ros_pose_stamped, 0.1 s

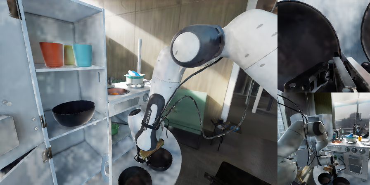R 513 -25 54, -13 -22 -97, 14 96 -23, 5. Camera 131 413 643, 71 -65 -27, -67 -75 4
pose: {position: {x: 0.5128, y: -0.0247, z: 0.0540}, orientation: {x: -0.077, y: -0.989, z: 0.114, w: 0.057}}
gripper: {position: 0.0050}

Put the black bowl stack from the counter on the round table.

pose: {position: {x: 0.5304, y: -0.0242, z: 0.0523}, orientation: {x: -0.084, y: -0.989, z: 0.117, w: 0.038}}
gripper: {position: 0.0000}
